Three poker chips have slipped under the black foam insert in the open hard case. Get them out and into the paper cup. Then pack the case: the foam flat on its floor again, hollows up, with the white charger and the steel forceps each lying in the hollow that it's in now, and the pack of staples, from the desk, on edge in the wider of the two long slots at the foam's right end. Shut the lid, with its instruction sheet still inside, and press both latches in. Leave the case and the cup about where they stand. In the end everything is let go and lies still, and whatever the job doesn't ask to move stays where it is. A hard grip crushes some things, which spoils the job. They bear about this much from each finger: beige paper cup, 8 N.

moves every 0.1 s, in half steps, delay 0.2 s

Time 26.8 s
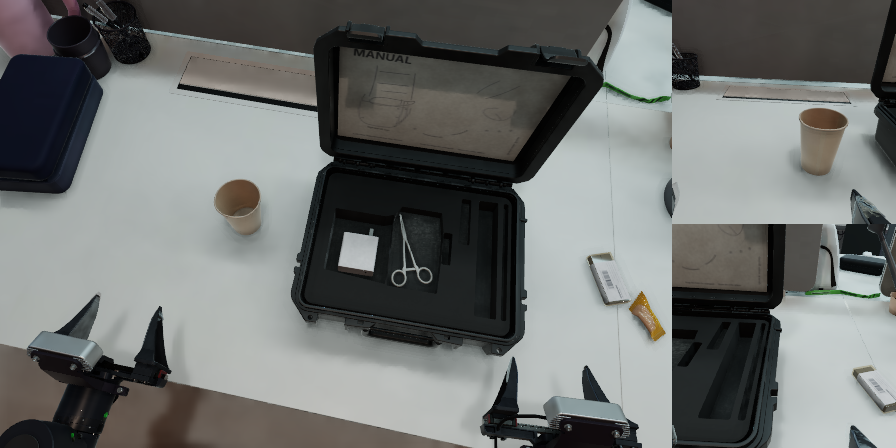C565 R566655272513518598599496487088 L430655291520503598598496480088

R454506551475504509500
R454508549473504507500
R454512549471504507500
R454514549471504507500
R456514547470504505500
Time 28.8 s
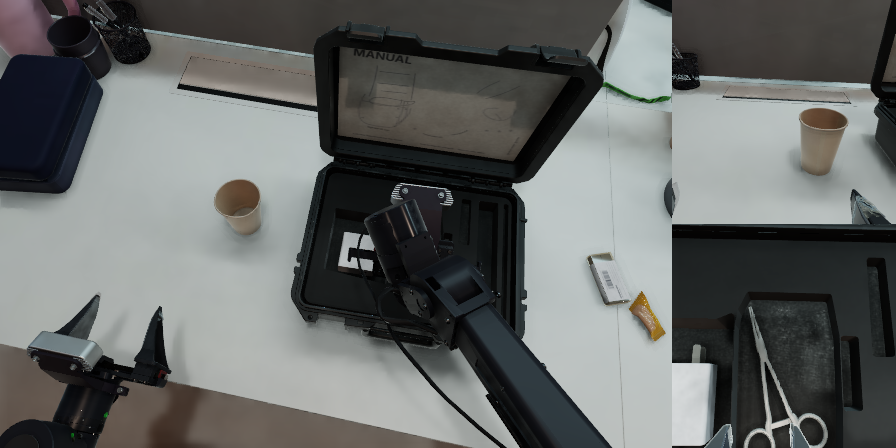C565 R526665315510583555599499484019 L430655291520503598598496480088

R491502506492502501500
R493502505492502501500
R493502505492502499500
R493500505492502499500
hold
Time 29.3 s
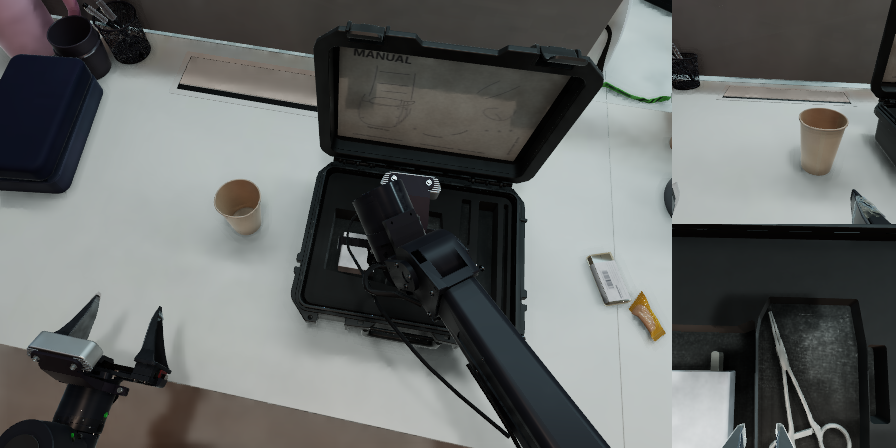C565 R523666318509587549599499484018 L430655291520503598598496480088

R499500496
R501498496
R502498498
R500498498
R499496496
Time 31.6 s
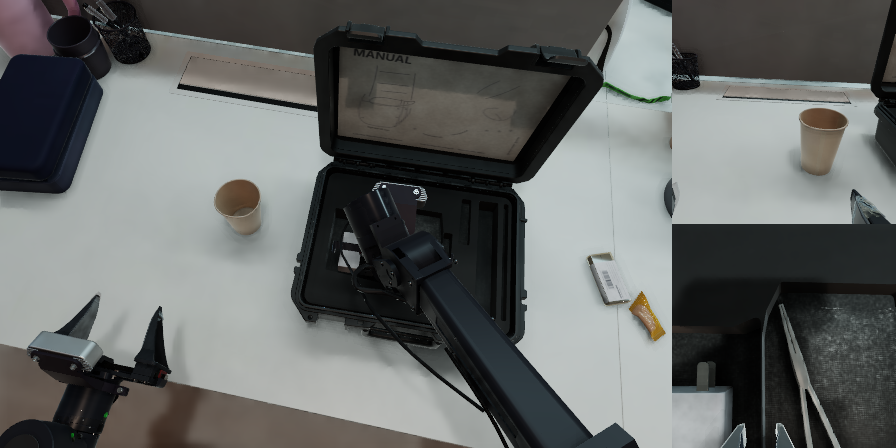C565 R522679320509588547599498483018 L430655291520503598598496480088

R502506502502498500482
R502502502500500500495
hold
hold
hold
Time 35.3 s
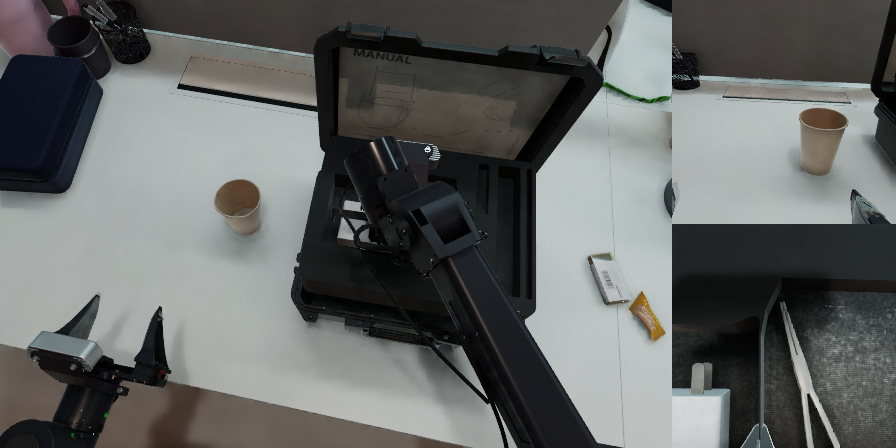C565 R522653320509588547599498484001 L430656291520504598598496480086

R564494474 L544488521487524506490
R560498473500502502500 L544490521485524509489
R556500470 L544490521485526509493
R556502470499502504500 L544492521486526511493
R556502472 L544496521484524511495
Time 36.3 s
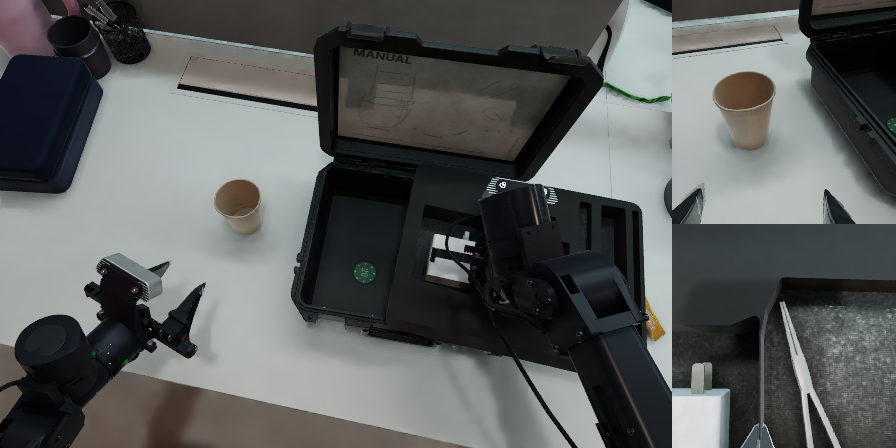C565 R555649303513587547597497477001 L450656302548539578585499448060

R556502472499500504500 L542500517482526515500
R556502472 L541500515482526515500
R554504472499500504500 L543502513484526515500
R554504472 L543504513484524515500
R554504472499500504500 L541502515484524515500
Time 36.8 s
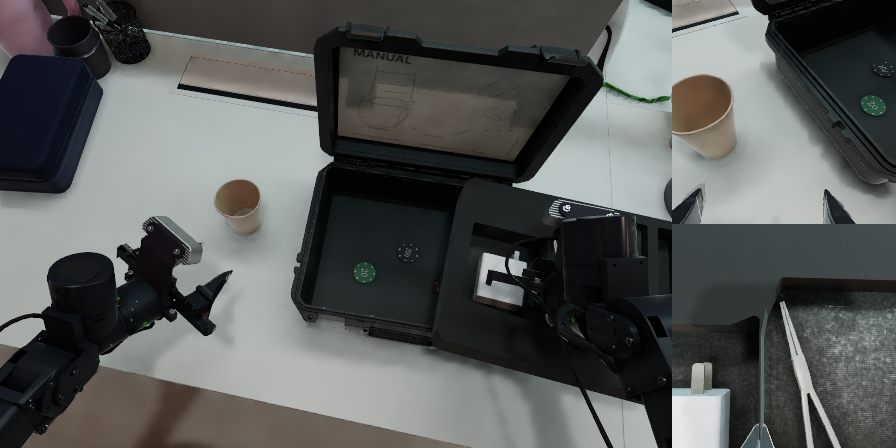C565 R570648295514587547597498474001 L459656308556555562574500433060

R554504472 L539502515484524515500
R554504472499500504500 L539502513484526515500
R528506485 L525502502490518510500
R524506488 L522502500492516510500
R524508486497496507500 L525500504492516510500
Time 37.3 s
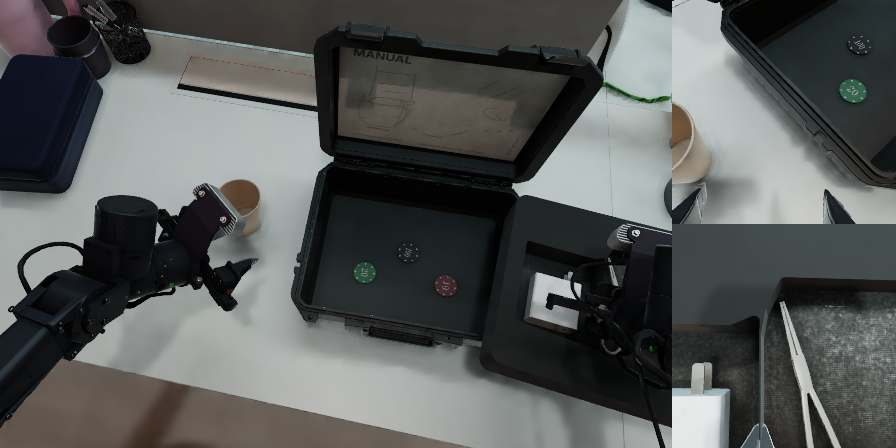C565 R585646287517587547595497470001 L468657313558567546563500422060

R531506482 L526500508492516510500
R517508491 L514500499493510505500
R507510495499496506500 L512500498495510505500
R507510495499496506500 L514498499495510505500
R509506494499498506500 L516500499495510505500
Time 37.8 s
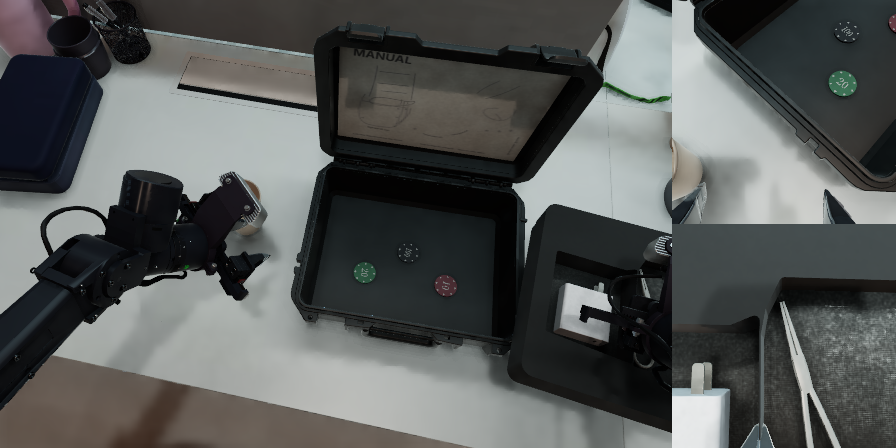C565 R591646284517587546596497470001 L471657315557573539556500417060

R509506496 L512500498494508503500
R506508497499498506500 L510498498496508503500
R506506497501496506500 L510498498496508503500
R506506497501496506500 L512498498496508503500
R504508499499498506500 L510498498494506503500
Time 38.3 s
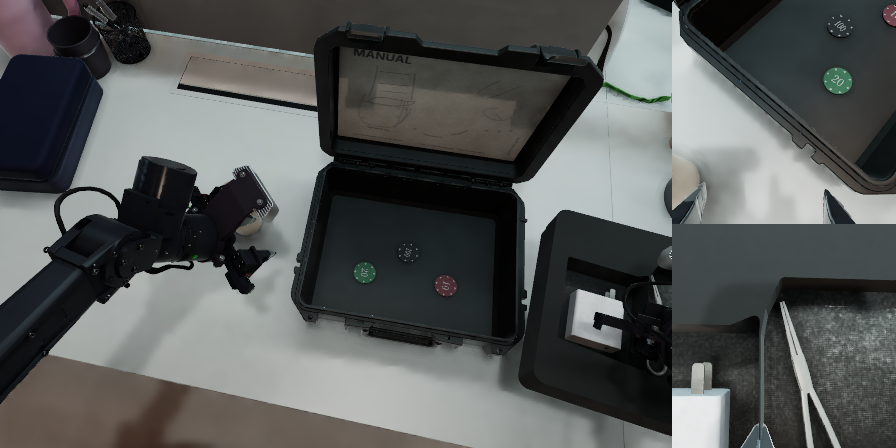C565 R595646282517587546595497470001 L474657316556576533552500414060

R499508504499498506500 L508498497496504503500
R493508505499496506500 L503500495
R491508506499496506500 L501498496
R493508505499496508500 L499498496
R493508507501498508500 L499498496
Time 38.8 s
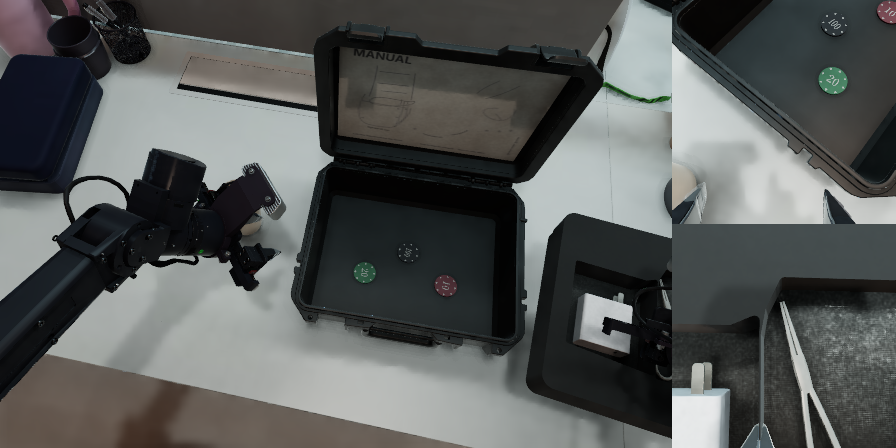C565 R597646281517587546595497470001 L476657316556577531550499413060

R493508507501498506500
R493506507
R497506505
R498504502
hold
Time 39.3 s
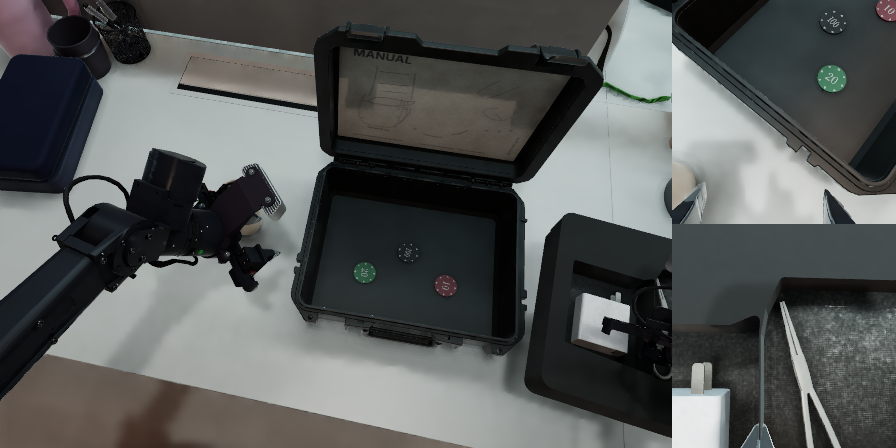C565 R596646281515588546596499471001 L475657316555578530550499413060

hold
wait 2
L516502501498486502500
L533506502497470505500
L544508506495460505500
L545512510495454505500
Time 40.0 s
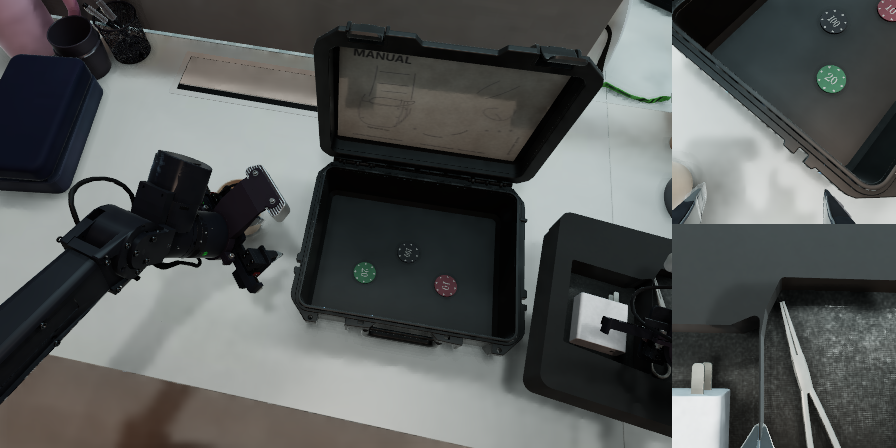C565 R596647281514587546596500471001 L479657315552579533554499416060

L546520510493452505500
L550522507493452505500
L552524505493452505500
L551526503493452505500
L547530502491452506500
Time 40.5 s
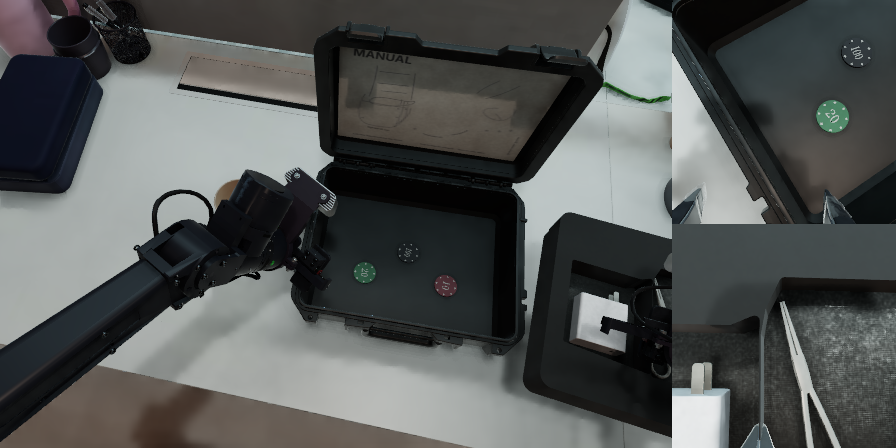C565 R596647281514587546596500471001 L491660315537583542576499435060

L543532500491450506500
L538536499491450506500
L534540498491452506500
L526544499491452504500
L520548498492452503500
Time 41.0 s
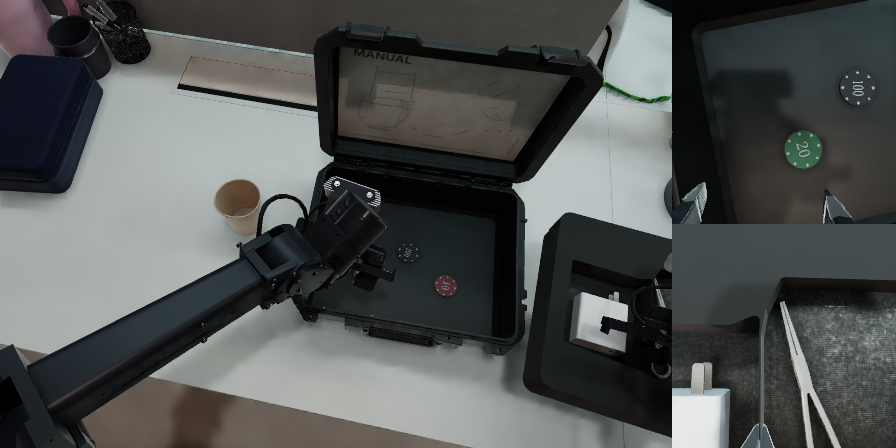C565 R596647281514587546596500471001 L505668315517587546595499468060

L512548498493456505500
L508544499493462505500
L502536500495468505500
L496520501499480504500
L494518501499484504500
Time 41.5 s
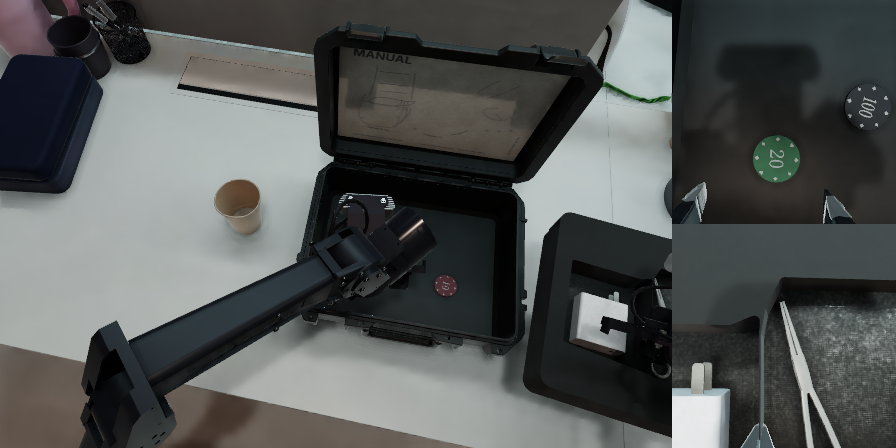C565 R596647281514587546596500471001 L511678314502591542600499497060

L496516503500484502500
L496520503499484504500
L498520500499484504500
L496518501499484504500
L496518501499486504500
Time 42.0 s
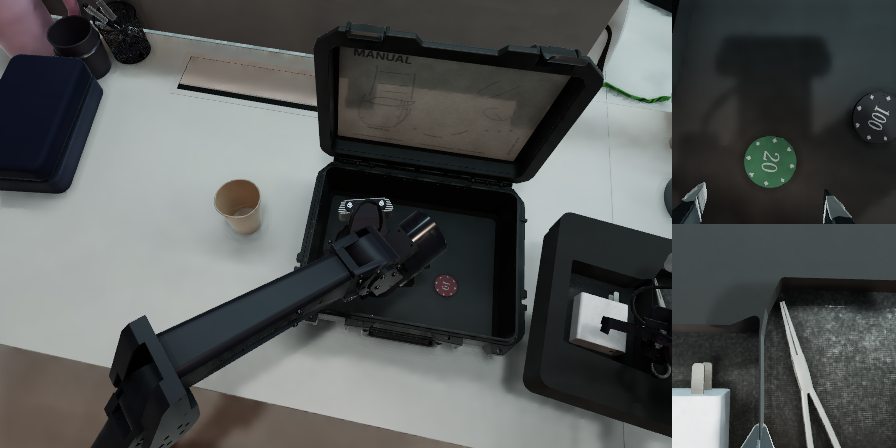C565 R596647281514587546596500471001 L512682314498592540600499508060

L494518501499488506500
L494512501501492506500
L492506501503494506500
L492502501
L491502504
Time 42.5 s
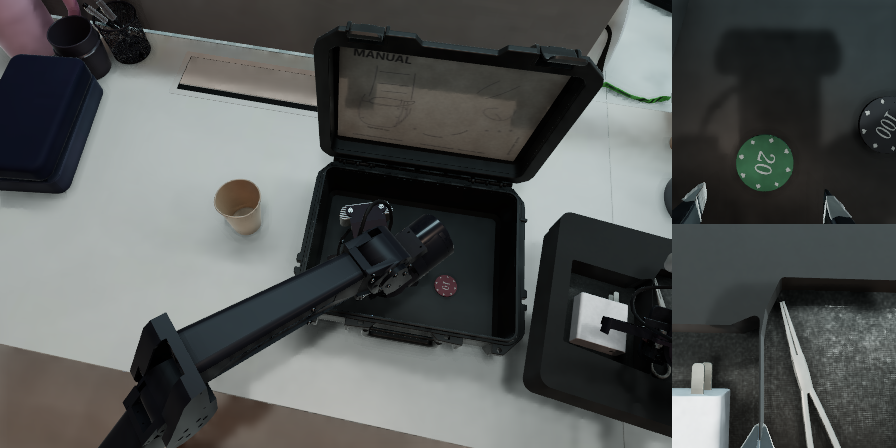C565 R596647281514587546596500471001 L513684313495592538599499514060

L491504504
L492504503
L492504501
L494504499
hold
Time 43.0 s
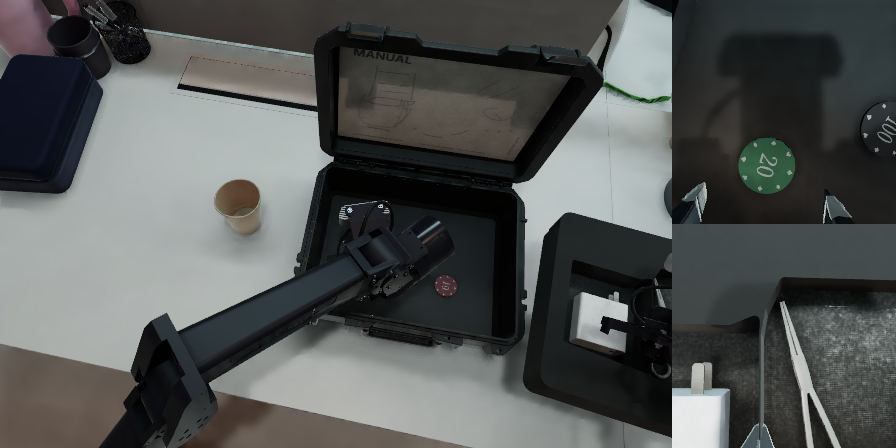C565 R596647281514587546596500471001 L512684314494592539599500515060

hold
hold
L500512502
L502526502
L505530503500500498495
L505528505500500498495
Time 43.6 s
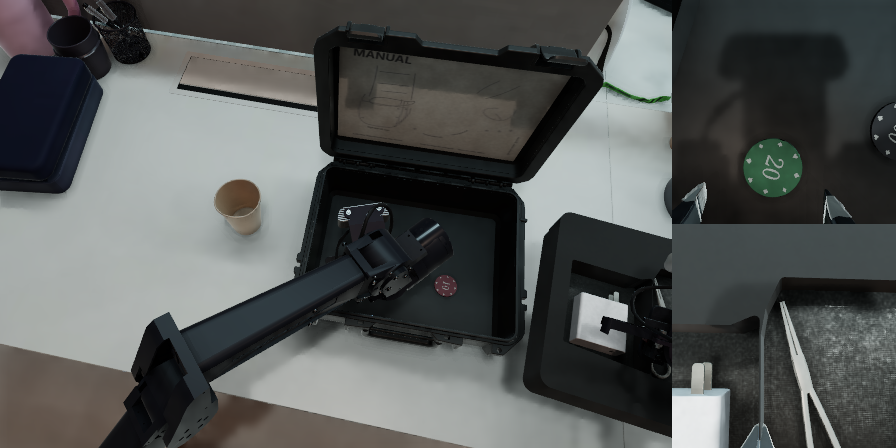C565 R596647281514587546596500471001 L512687313492592539599502515060

L503522506
L503514504
L502514502
L502516502
L502518502
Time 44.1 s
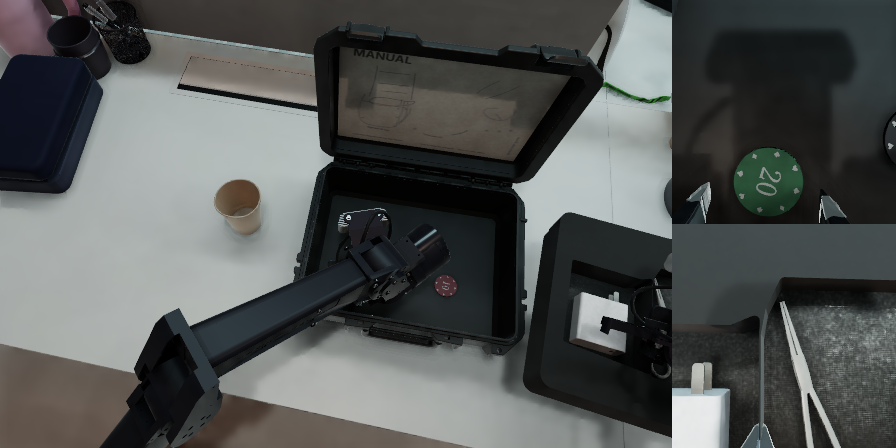C565 R596647281514587546596500471001 L512691314493592539599501516056

L502518502
L502516502
L502510502500502498495
L502506502500502498495
L500506500498500500495
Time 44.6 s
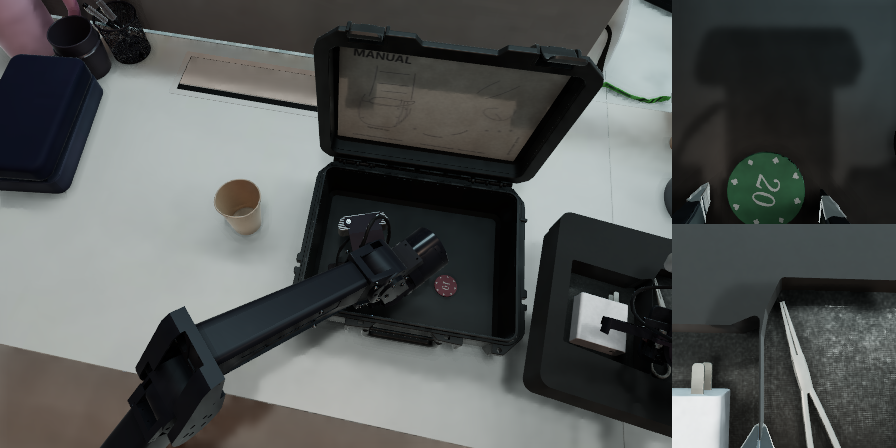C565 R596647281514587546596500471001 L512694314493592540599500516054

L498504498498500500495
L498504498496500501495
L498504498498500500495
L499504496498502500495
L500504498498502500495
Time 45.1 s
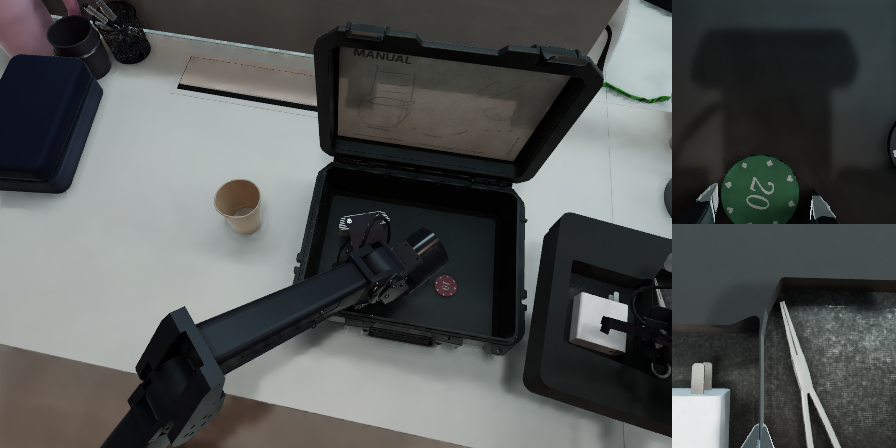C565 R596647281514587546596500471001 L512694314494591540599500516046

L500504498498500500495
L499504496498500500495
L500504498498500500495
L500504498498500500495
L500502498498500500495
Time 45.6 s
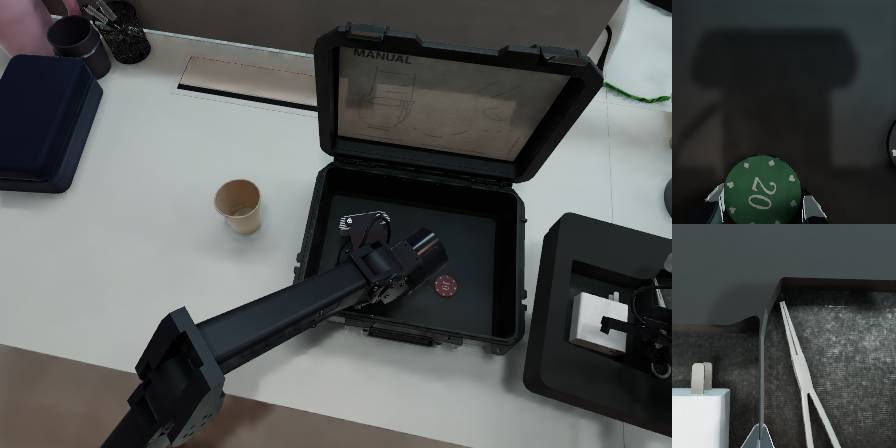C565 R596647281514587546596500471001 L513694314494592540599500515038

L500502498498500500495
L500502498498500500495
L500502498500500500508
hold
hold
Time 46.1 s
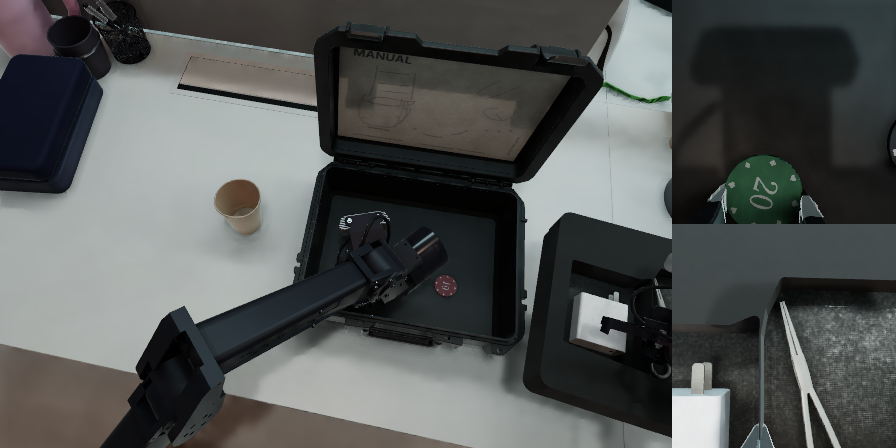C565 R596647281514587546596500471001 L513694314494592539599500515037

hold
L500474500
L500444500
L499422504
L500410510
L487412517504500499500
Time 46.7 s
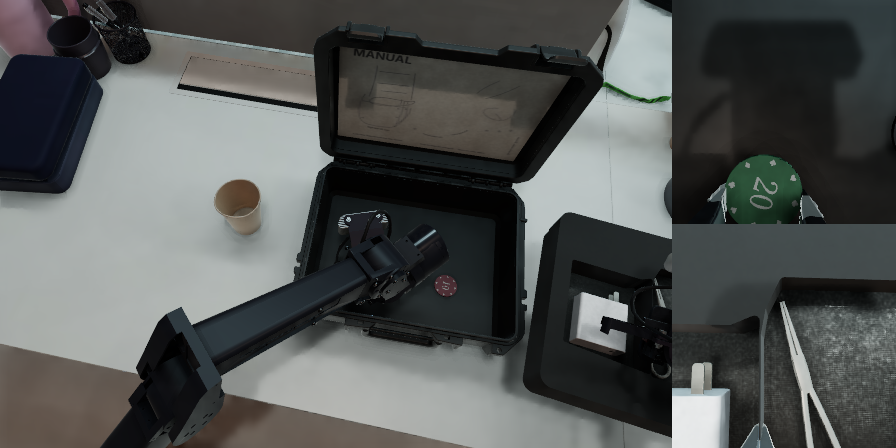C565 R596647281514587546596500471001 L512690313492593537599502515037

L475414521
L463422529504498497500
L457430530502500498500
L451432535
L448438538505500495500
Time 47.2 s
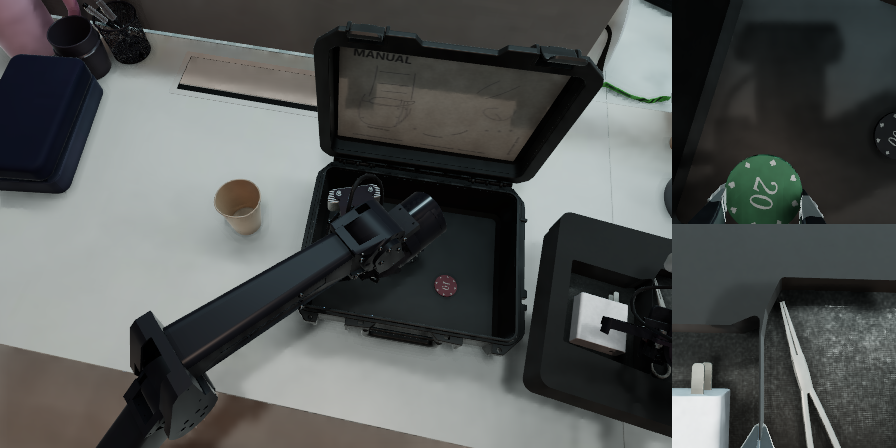C565 R596647281514587546596500471001 L505674317491594534599503516037

L444450538505500495500
L442458539
L442464541503502495500
L442464541503502495500
L440468539503502495500
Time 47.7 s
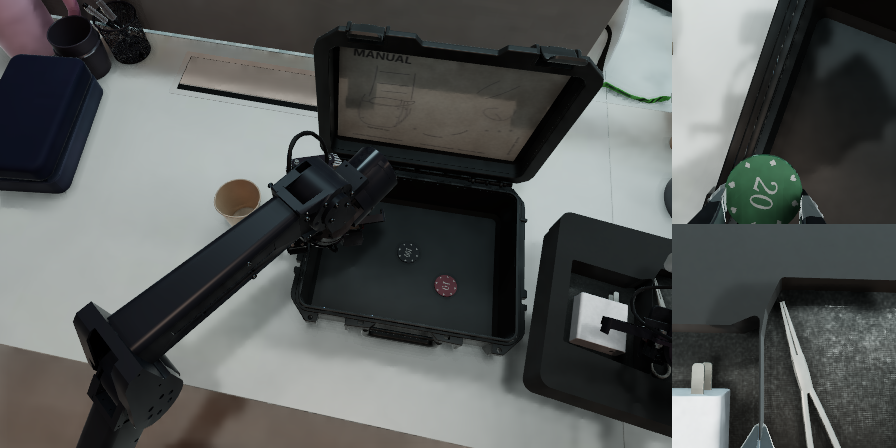C565 R596647281514587546596500471001 L491668324492595531599503517037

L440470537501502496500
L440472537501502494500
L437474536499502496500
L464474525
L469476522502502498500
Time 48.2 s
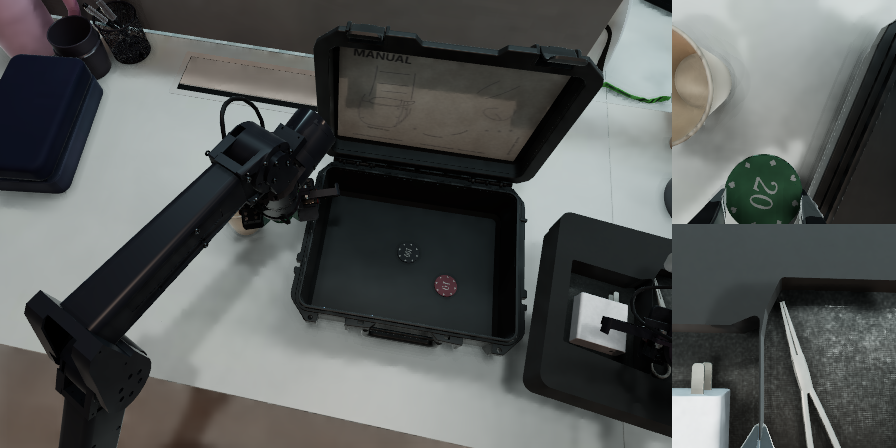C565 R596647281514587546596500471001 L475666331494597524598502517037

L469478522501504496500
L460482525500502498500
L473484521
L482484515504502499500
L486484515504502497500
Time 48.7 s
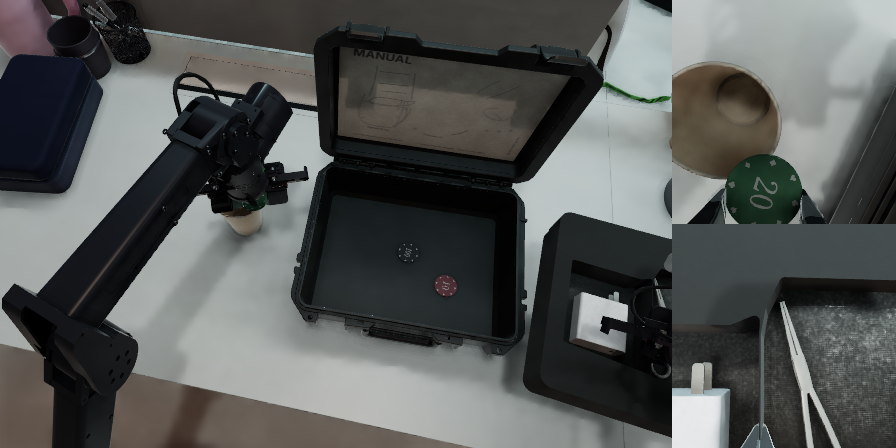C565 R596647281514587546596500471001 L466665334495598520599501517037

L481484518
L481484518504500499500
L487484517
L486484515
L486484515506500499500
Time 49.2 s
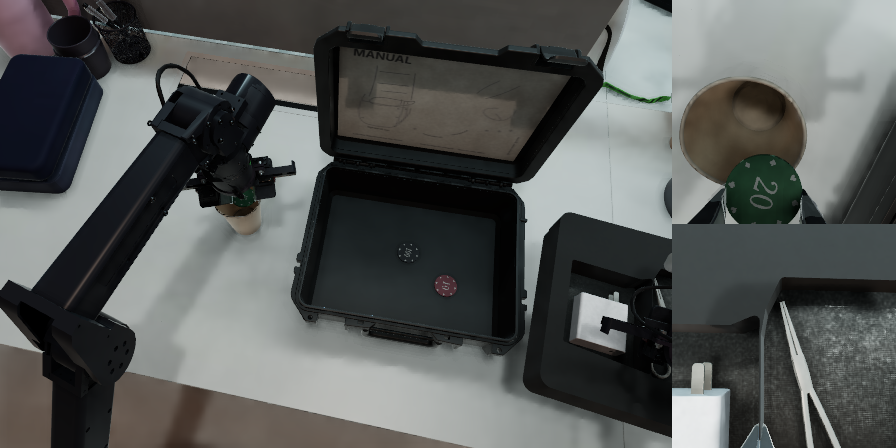C565 R596647281514587546596500471001 L463665336496598517599501516037

L486484515
L492484514
L498486513506502501500
L500486510506502501500
L499486508506500499500
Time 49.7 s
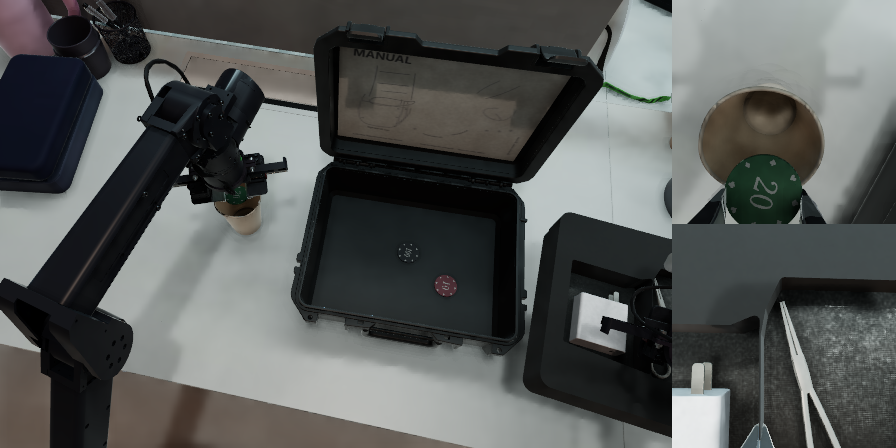C565 R596647281514587546596500471001 L460664337497599516599501517037

L500484510508500499500
L500484510508500501500
L500486510508500501500
L499488508
L501490504
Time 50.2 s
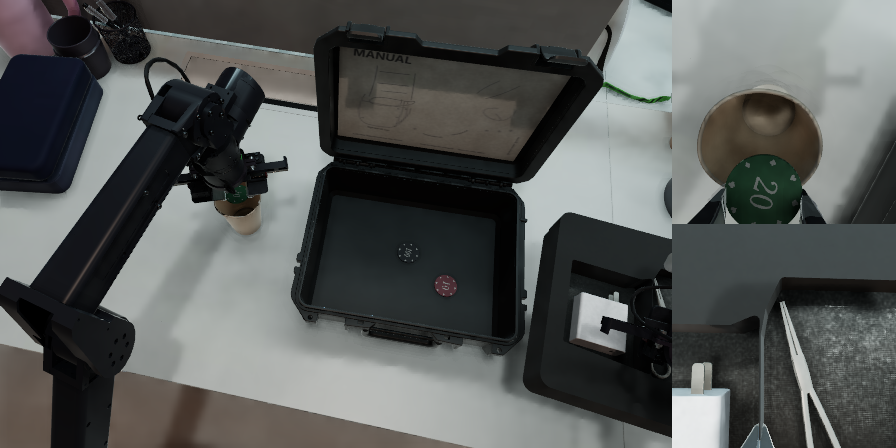C565 R596647281514587546596500471001 L460664337497598517599501517037

L500494502
hold
hold
hold
L497518505
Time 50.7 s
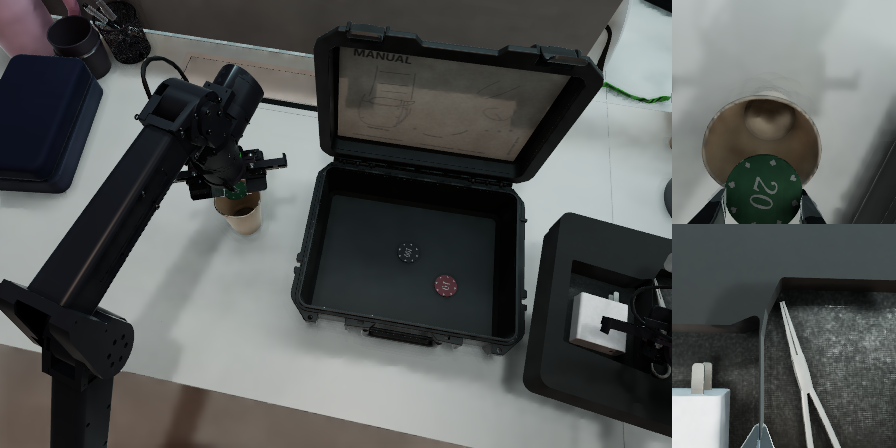C565 R596647281514587546596500471001 L460663338496598519599500517037

L495534507
L496540509
L496528509
L497520509
L499518506
L499520504
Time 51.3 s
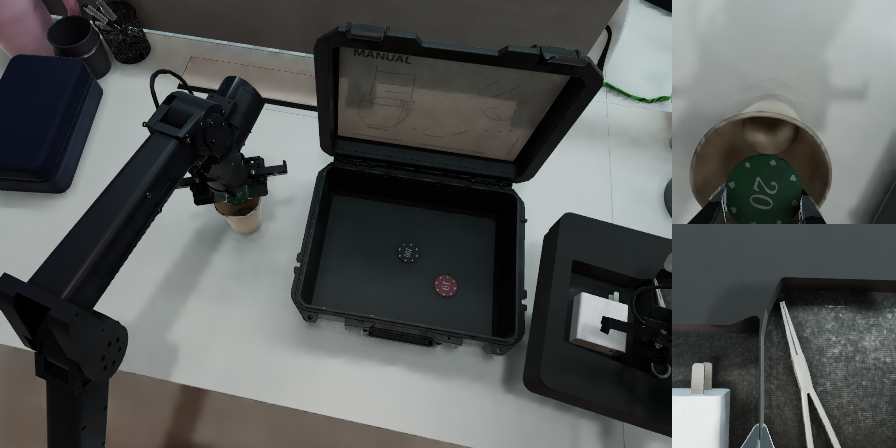C565 R596647281514587546596500471001 L460670339496598519599500516037

L496518503
L496518503
L498518502
L501518504
L500512502
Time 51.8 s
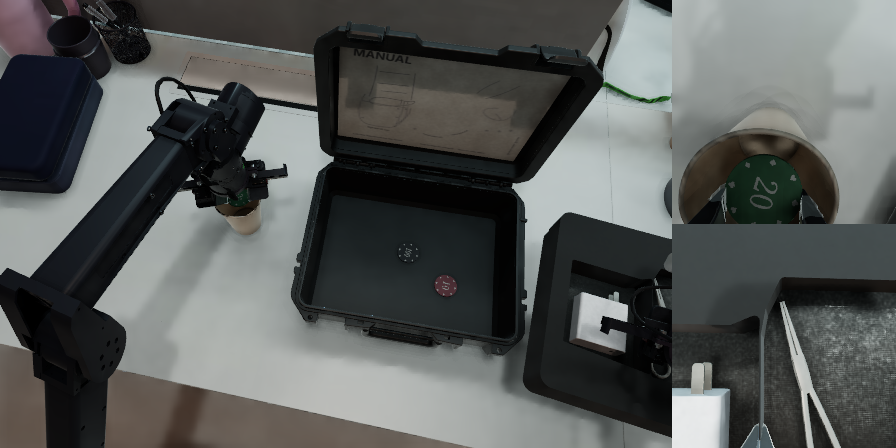C565 R596647281514587546596500471001 L459674340496598519599501516037

L498506500498500498514
L498506498498500498506
L500506498
L502506498
L502504498
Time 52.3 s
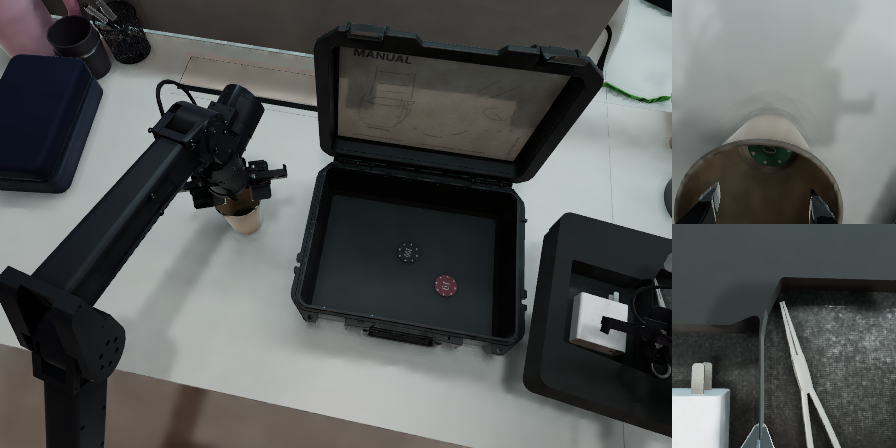C565 R596647281514587546596500471001 L459674341496598520599500517044

L502504498
L500504498
hold
hold
hold
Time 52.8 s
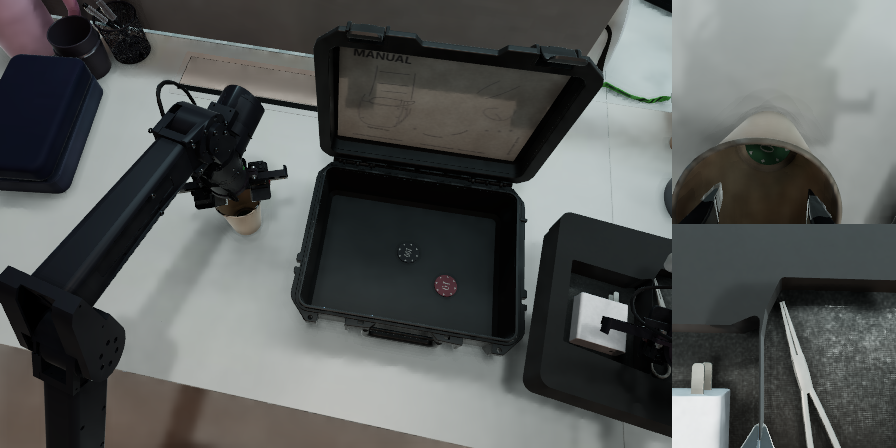C565 R596647281514587546596500471001 L459675340497598519599500516044

hold
L501472494
L502442487
L517436483502506502500
L532448476502510502500
L554472474505518503509
L566488480509522503509
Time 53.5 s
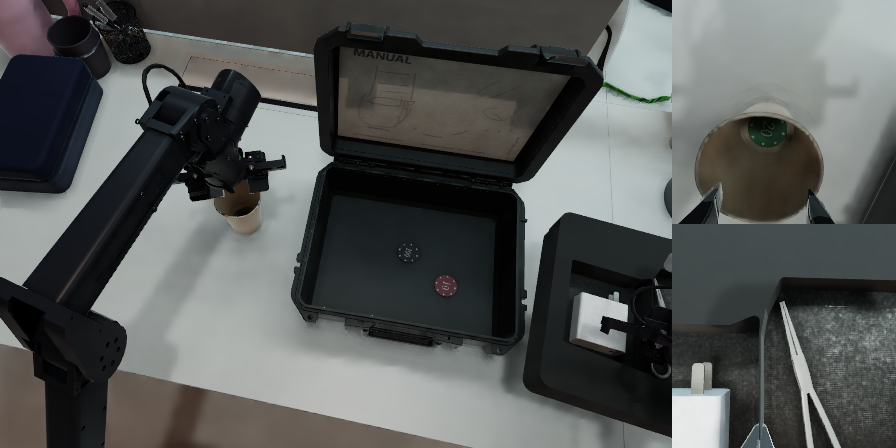C565 R596647281514587546596500471001 L462664338499598521599499513044

L570498483513528502509
L573496489516530499505
L574494493518532499500
L576496493516534497500
L576498491516534497500
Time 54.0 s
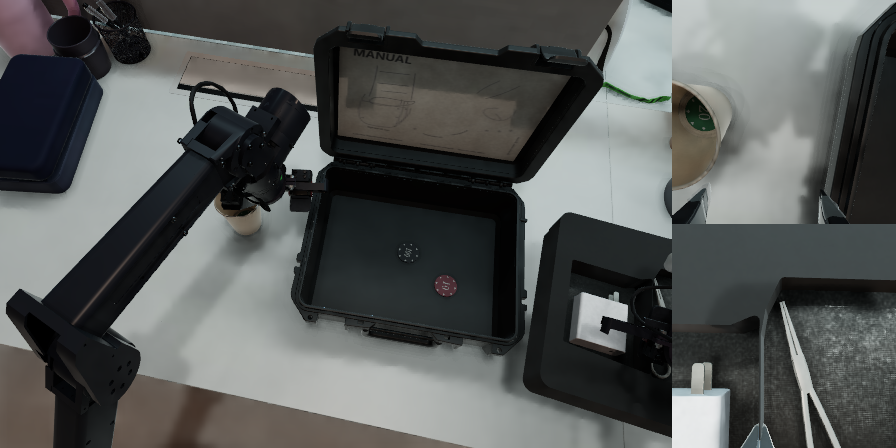C565 R596647281514587546596500471001 L478664334503596527600499493055

L575500489515534495500
L577502488517536495500
L579502490517536493500
L579506490515534493500
L579510488515532493500
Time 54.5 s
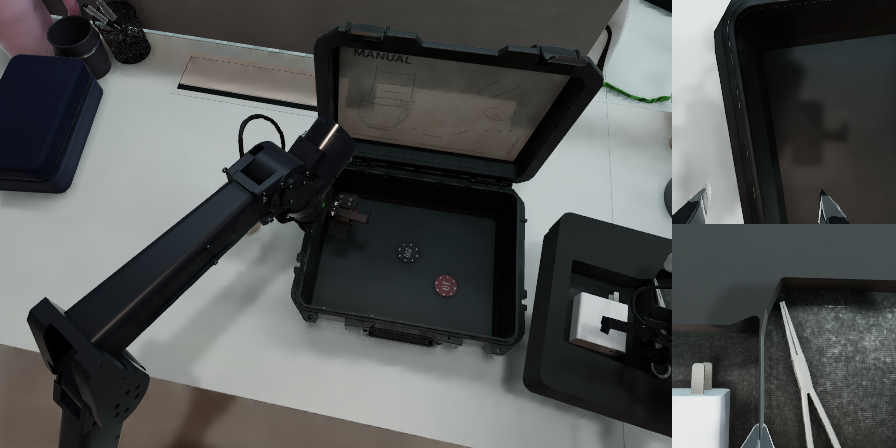C565 R596647281514587546596500471001 L497667330515592535593499463056

L577520486513530494500
L575528487511530494500
L571536489511526494500
L569540488509524494500
L546524494507514495500
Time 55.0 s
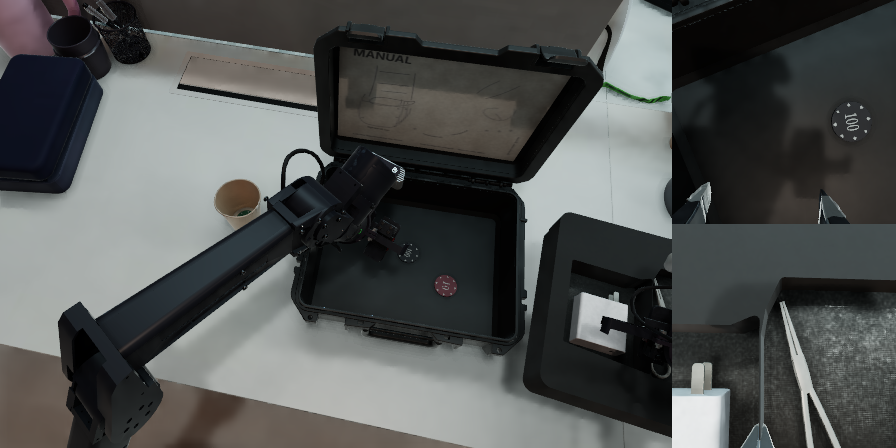C565 R596647281514587546596500471001 L513672326528588538582499442056

L539522493505512495500
L540524495505510495500
L541530493505510495500
L529520491503508495500
L524512496503506495500
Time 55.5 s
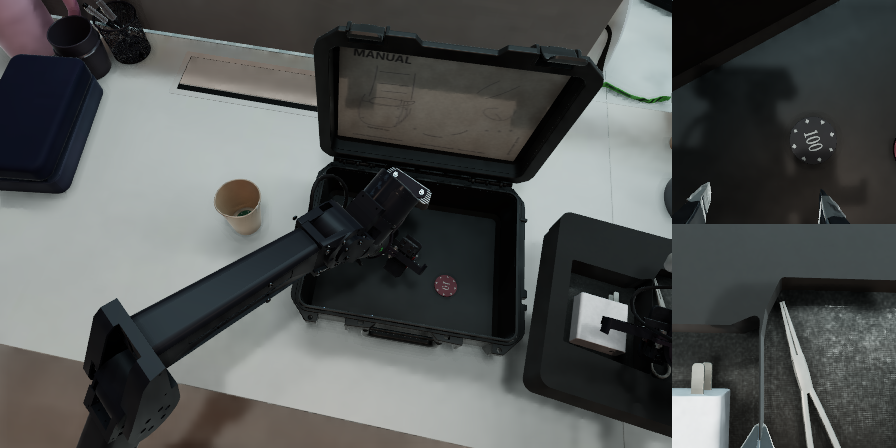C565 R596647281514587546596500471001 L522679324533586538575500434056

L524510500503506495500
L526514495504506497500
L523514494502506498500
L520510496504506497500
L518510497503504495500
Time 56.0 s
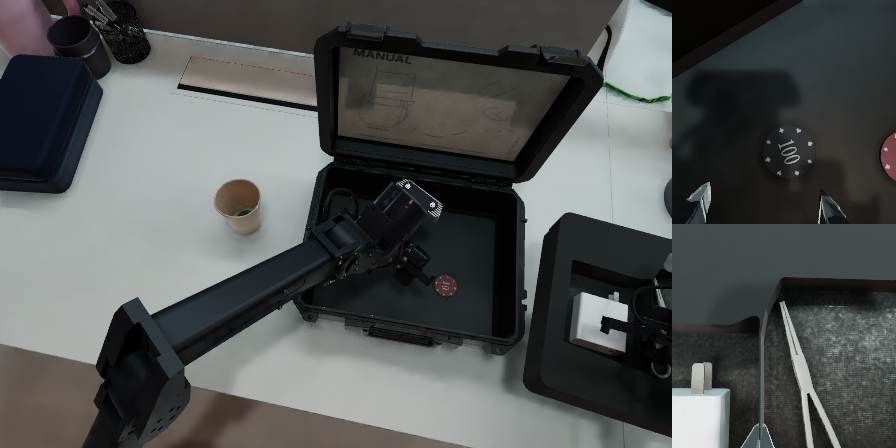C565 R596647281514587546596500471001 L527683323536585538572500431056

L518510497501504496500
L520508496502504498500
L516504497
L512498500
L511494502
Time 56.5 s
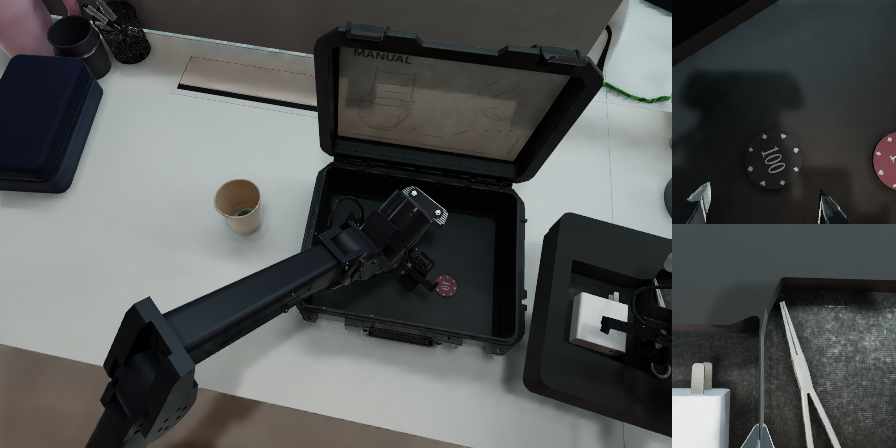C565 R596647281514587546596500471001 L529686322537585537571500429056

L509496503
L507498503
L507498503
L506498501
L504498499
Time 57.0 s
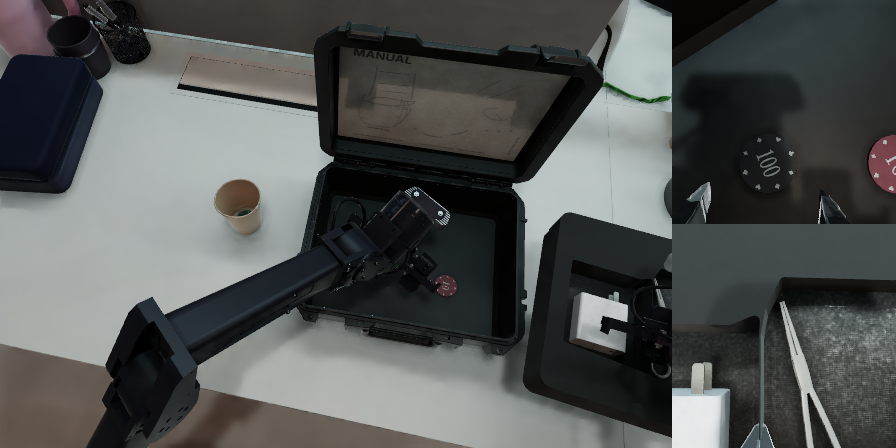C565 R596647281514587546596500471001 L529685322538584538570500429056

hold
hold
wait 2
L501514504
L503526506
L501534506
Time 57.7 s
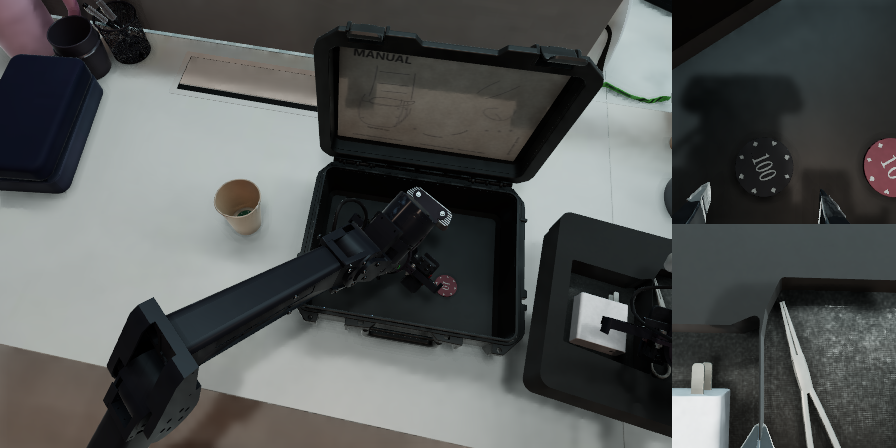C565 R596647281514587546596500471001 L530685322539584538570499429056

L499524504
L499516504500500500496
L501516506
L501520504
L498520502
